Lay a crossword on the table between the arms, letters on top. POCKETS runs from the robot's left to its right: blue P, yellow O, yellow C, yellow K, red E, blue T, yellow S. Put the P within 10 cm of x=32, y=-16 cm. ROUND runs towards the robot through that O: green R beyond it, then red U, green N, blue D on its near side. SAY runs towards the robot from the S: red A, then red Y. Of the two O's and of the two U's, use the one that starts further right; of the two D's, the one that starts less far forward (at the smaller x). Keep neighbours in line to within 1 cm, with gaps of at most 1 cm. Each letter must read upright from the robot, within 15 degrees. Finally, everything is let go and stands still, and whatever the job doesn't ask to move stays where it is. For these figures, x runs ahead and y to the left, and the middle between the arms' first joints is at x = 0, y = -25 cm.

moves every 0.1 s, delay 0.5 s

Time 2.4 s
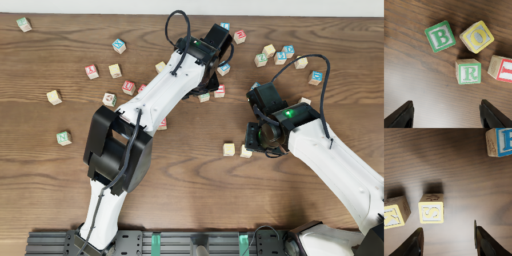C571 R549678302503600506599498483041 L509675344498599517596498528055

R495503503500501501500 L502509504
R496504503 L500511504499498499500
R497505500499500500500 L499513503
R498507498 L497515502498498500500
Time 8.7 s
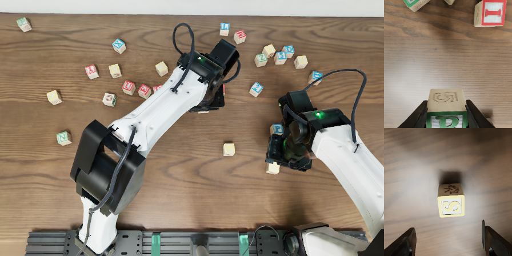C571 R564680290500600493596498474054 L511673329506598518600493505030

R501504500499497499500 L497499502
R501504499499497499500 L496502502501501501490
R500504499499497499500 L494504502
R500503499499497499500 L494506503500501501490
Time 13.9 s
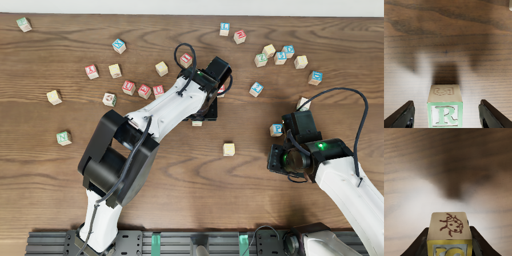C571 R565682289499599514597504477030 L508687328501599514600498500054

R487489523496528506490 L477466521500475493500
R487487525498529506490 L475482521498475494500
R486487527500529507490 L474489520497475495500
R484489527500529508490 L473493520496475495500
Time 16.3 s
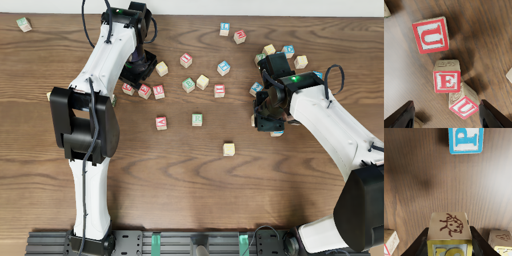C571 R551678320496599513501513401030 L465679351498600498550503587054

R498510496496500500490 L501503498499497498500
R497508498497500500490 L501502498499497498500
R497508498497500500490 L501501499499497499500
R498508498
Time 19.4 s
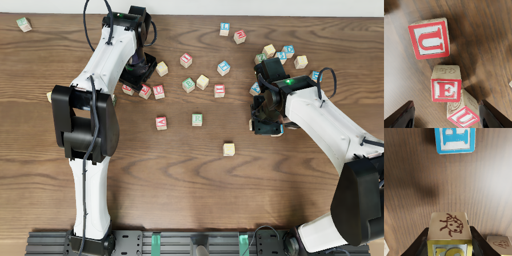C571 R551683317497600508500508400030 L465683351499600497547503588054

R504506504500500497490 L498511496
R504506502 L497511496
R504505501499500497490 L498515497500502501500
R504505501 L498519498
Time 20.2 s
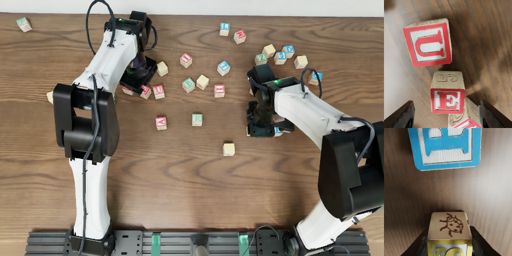C571 R551694316499600499500499400030 L465688350499600497547503588054

R504498503502500498522 L498503497500502502475
R504497504502500498514 L498503497500502502484
R504497504502500498507 L498502497500502501485
R504497504 L498502497500502501485
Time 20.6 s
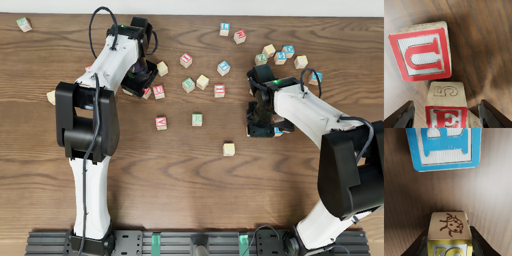C571 R551694316499600499500499400032 L465692350499600498547502588040

R504497504 L498503497
R504497504 L498503497
R502475504507500500500 L498480498503502501490
R500453504512500503500 L499458498506501500490
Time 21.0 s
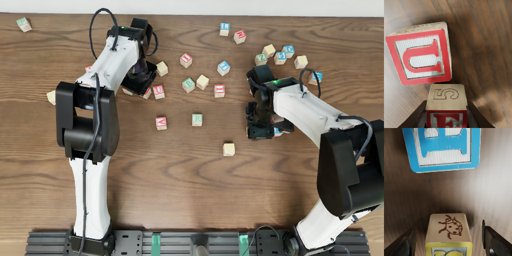C571 R551695316500600498500498400054 L465692350499600498547502588030

R503440511516495503500 L506438502510506499490
R507440515516491503500 L515421508514510498490
R511459509511486500500 L524422507515515498490
R514471503508483498500 L531432500513519499490
R512479499506484498500 L529450494508518499490
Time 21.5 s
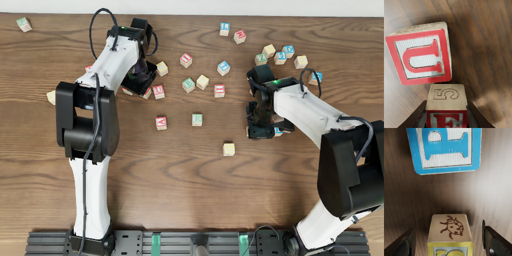C571 R551690317500600502500502400054 L465692350499600497547503588030

R513486492504484498526 L532464490506518499490
R515493484501483498526 L535472486506518499490
R515499479499484498513 L533474485506517499490
R515498481500483498500 L536478480504518499490
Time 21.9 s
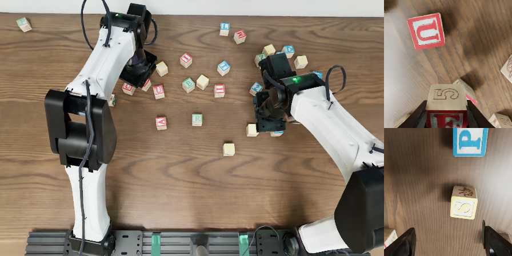C571 R553676319497599515509515402054 L469675349500600504554497584030

R515496484502482498500 L537485479503518500490
R514495487503483499500 L534489479503517500490
R513495488503483498500 L536488479504518499490
R513496489504482498500 L537484481505518499490
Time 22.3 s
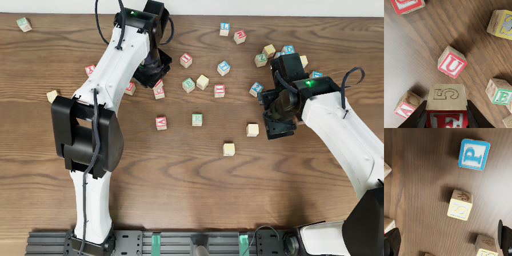C571 R557674317497598517523517404080 L480671345501600505567496574030

R512497491504483499500 L534481483505517498490
R513496491505483499500 L536477484506517498490
R512495490504482498500 L537473486507517497490
R511496489504482498500 L537470488508517496490
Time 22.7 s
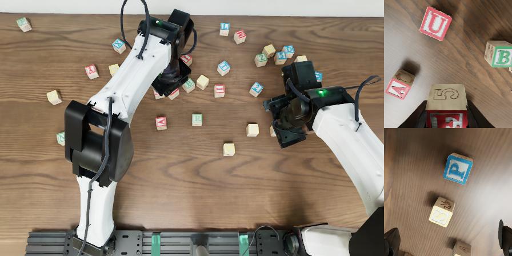C571 R562673313498598518537518409080 L491672339501600503578498562030

R511495489503483499500 L538477488507517497490
R511496487502484499500 L538486487505518499490
R509496486502485499500 L536494487503517501490
R511495486503482498500 L538496486503518501490
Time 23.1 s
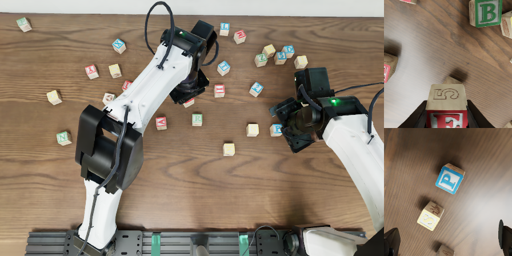C571 R567672310498598522550520416080 L503672333501600503587497549030

R513493489504480497500 L538499485502518501490
R513492491504480496500 L535496486503517501490
R504501491501484498500 L536496486504517500490
R498510491497488499500 L536499486505517500490
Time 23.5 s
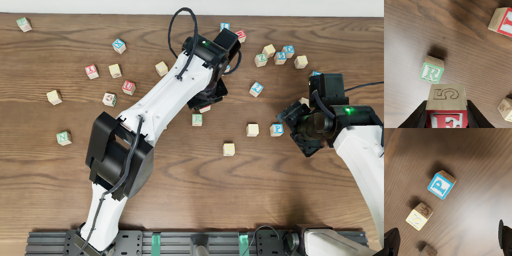C571 R571670308498597525561521424080 L515669329504600506594494534030

R495515492495492501500 L534502486504517500490
R495514494496494501500 L526501490504514500490
R496511495497478497500 L515505496504511500490
R496507497499465493500 L509507501504509500490
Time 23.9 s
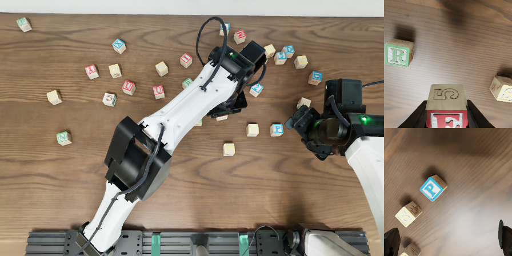C571 R576668306499596528573520435080 L527671323504600505598495519030

R496505498500458491500 L503511500503508501490
R496505498500465493500 L499512498502507503490
R497504498500468494500 L496511499501504503490
R497505497500470494500 L496507503501503502490
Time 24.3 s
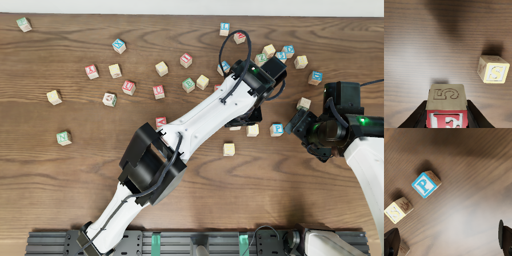C571 R576671304498597525578517440080 L535674317505600505600495505030

R497505497500471494500 L495508503
R497505497500471495500 L495509503500502502490
R497504497500472495500 L493510504
R497504497500472495500 L492510505500500502490
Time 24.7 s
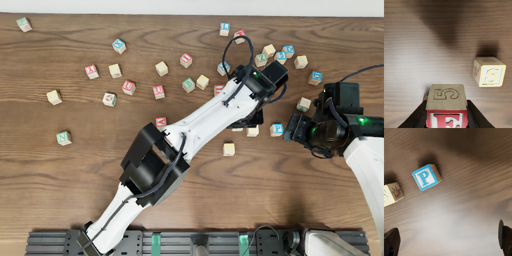C571 R576671305498597525595509470080 L536677318505600505600495501030

R496504497500479497500 L493507504
R496504497499486499500 L495505502
R497503498499492500500 L497503501
R497503498499495501500 L498503501
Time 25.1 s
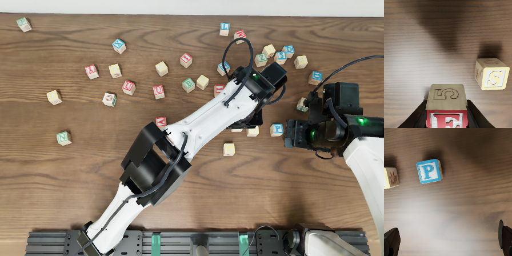C571 R576671305498597524600503495080 L536679318505600505600495501030

R497503498499496501500 L498502501
R497503498499497502500 L498502501
R497503498499497502500 L498502501
R497503498499497502500 L498502501
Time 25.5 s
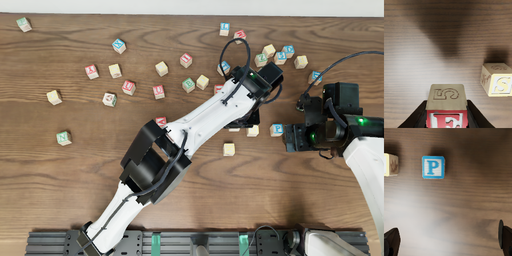C571 R576671305498597524599499511080 L535680319504600504600496502030

R497503498500498502500 L498502501
R497503498 L498502501
R497503498 L498501501
R497503498 L498500502
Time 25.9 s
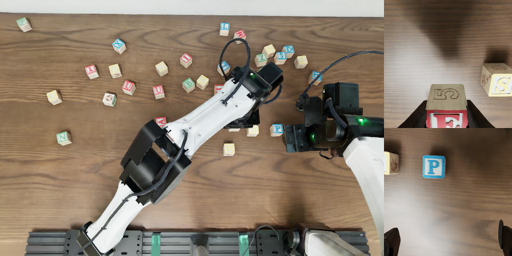C571 R576671305498597524599499512080 L535680319504600504600496502030

R497503498 L498500502
R496502498499498502500
R497501498
R498501499
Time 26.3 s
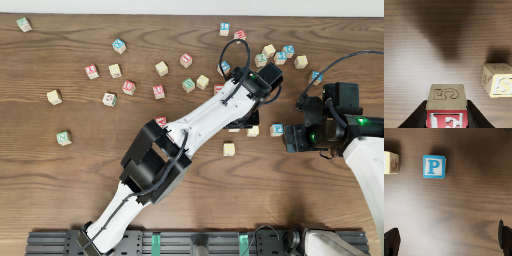C571 R576671305498597524599499512080 L534681319504600504600496501030

R498501499
R498501499
R499501499
hold
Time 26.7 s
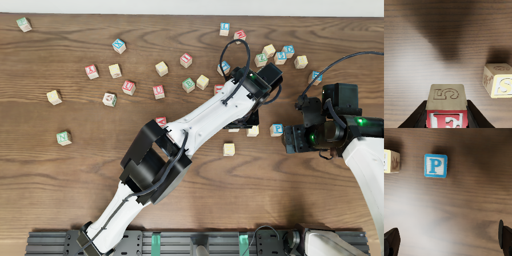C571 R576672305497597524599500513080 L534681319504600504600496501030

R498501499
R498501499 L501508500499500501490
L501517500498500502490
L500523499497500502490
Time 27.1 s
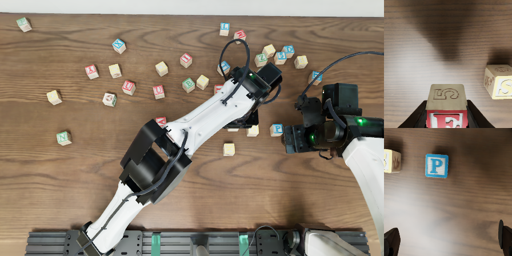C571 R575672305497597524599500514080 L534681319503600505600497501030

L500524499497500503490
L499518498497500502490
L500513500
L501509499498500501490
L500509498
L500510498498500502490
L500509498
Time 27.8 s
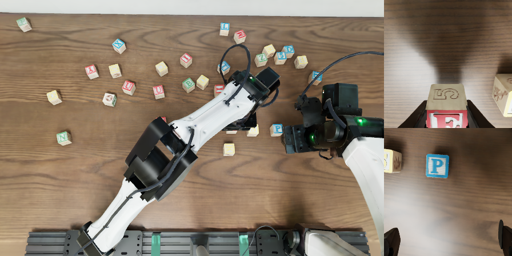C571 R575672305497597524599500514080 L534689319500600502600500501030

L500510498498500502490
L499512497497500502490
L500505498498500501514
L502498500500500499511
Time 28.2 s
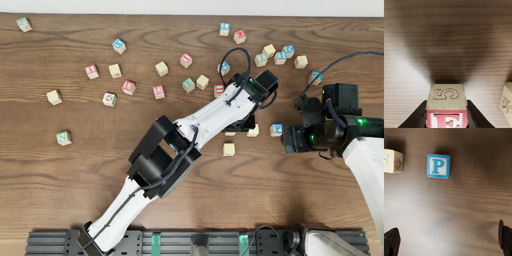C571 R575672305496597524599500514080 L533692319499600501600501501030

L502498500500500499522
L502495500500500499514
L502495500500500499507
L502495500
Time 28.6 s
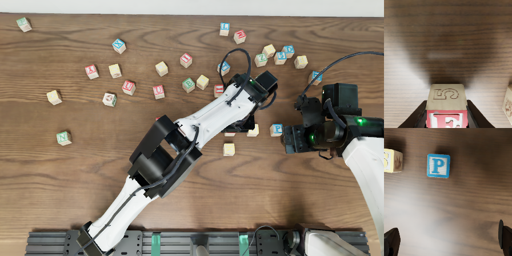C571 R575672305496597524599500514080 L533692319499600500600501501032

L502495500
L502495500
R496498505501498500474 L502480501502500497500
R492496510502497500474 L502465501504500496500
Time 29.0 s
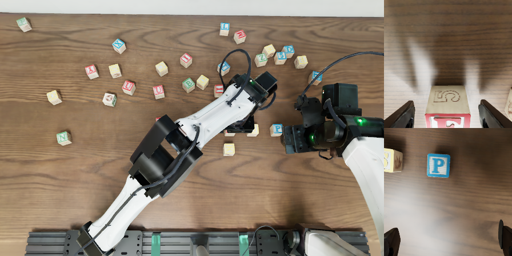C571 R575672305496597523599501514080 L533693319498600500600502501054

R490493515502496499488 L503452502506500494500
R486488522504495499500 L499439503508500493500
R485483530507495499500 L496432504510500493500
R489483526507497499500 L495445504508500495500
R484485529506495499500 L484457501507501496500
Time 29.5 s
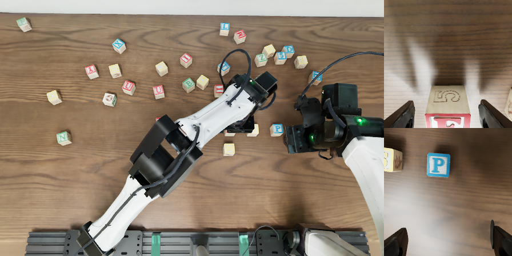C571 R574673304496597522599501515055 L533693318498600500600502501054

R477487533505493498500 L473466499507502497500
R475488535505493498500 L468468497506502497500
R475490533505493498500 L466471498507502497527
R475489533504493498500 L464479496507503498527
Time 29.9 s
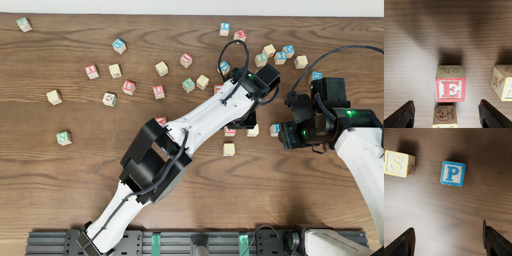C571 R570672308494598521598501522055 L532679319502600506600498501054

R474489532504493498500 L462485493505503499513
R474490533504492498500 L460487492505504500500
R474490532504492498500 L460487493506504499500
R474490533504492498500 L461486493506504499500
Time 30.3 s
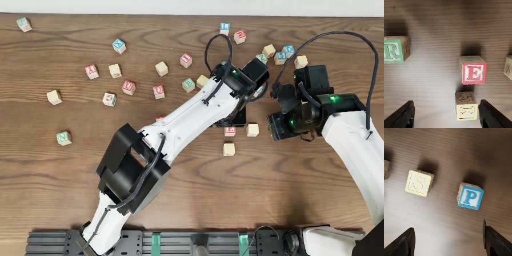C571 R561672315492598520595501532055 L522673318503600509600497500068

R472490532504491498500 L461486494506504499500
R471490533505490499500 L460488494506504500500
R471491532505489499500 L461489493505504500500
R471491531504489499500 L461490493505505500500
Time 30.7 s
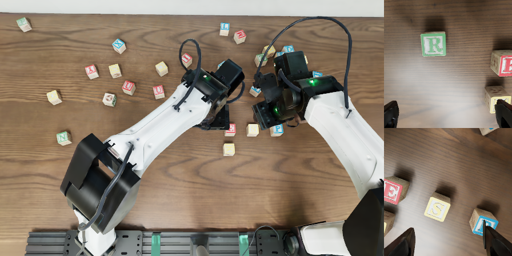C571 R552673323491598519591501541055 L508672315503599512600498498080

R471491531504489499500 L461490493506505500500
R471491532505489499500 L463491493506505500500
R469491532505489499500 L463491492505505499500
R468491532504488499500 L462491492505506499500
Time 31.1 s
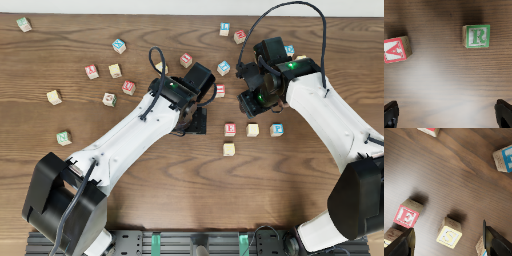C571 R543673331489598518587501550055 L494671313502599515600498497080

R469492530504489499500 L465492492504506499500
R470493530505489500500 L467491492505506499500
R469493530505489500500 L467491493506507499500
R469493529504489500500 L467491492506507498500
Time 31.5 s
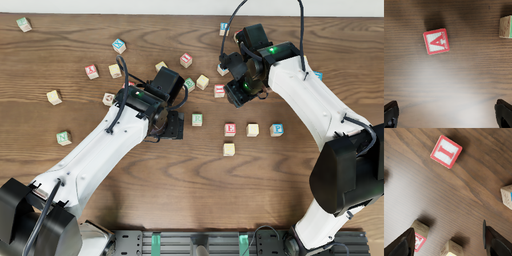C571 R534673339488598516581500559055 L480671310502598518600499495080

R469498528504488501500 L467490493506507498500
R470503528504488502500 L467490492506507499500
R472506526504488502500 L469490493506508499500
R478504520504490502500 L474498494503508499500
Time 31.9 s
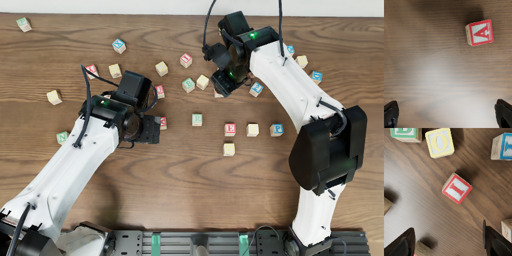C571 R525673347488598515573499568055 L465670308500598521600502494080

R484501515505493502500 L481505495499508498500
R488496511505495502500 L487510495497507498500
R490494510505497502500 L495508497498506498500
R491499508504497501500 L501505498499505497500
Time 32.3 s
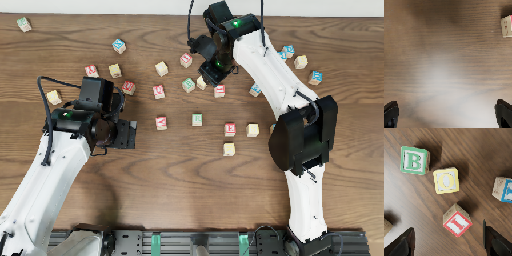C571 R517676355486598514565498576055 L451668305499597525600503493080

R492504506503498501500 L505501500501504497500
R493507504 L506499500501503497500
R495510501500499499500 L506499500501502497500
R496511498 L506499500501501497500
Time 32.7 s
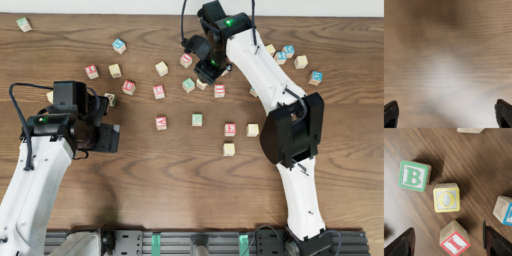C571 R515678357485598515562497579055 L443671303499597523599503489080

R496510499 L506499500501501497500
R496510499500499498500 L506499500501501497500
R497511499 L506499500501501497500
R497508500 L506499500501501497500
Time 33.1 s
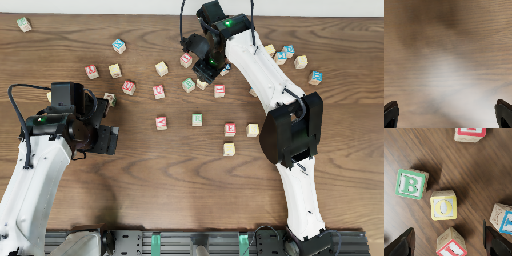C571 R515679358485597516561496579055 L443671303500597523599503487080

R498507501 L506499500501501497500
R498504502 L505498501501501497500
R498503503 L504498501
R498503503 L502498501
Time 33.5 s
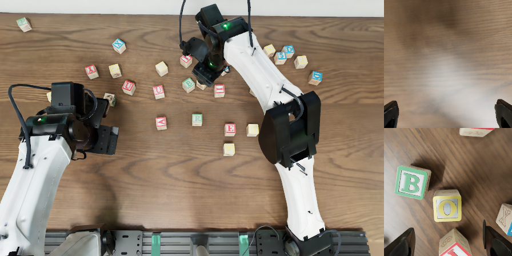C571 R514682358485598515560497580055 L443671303500597523599503487080

R498503503 L501498501
R498503503 L501498501
R498503503 L501498501
R498503502 L500498501
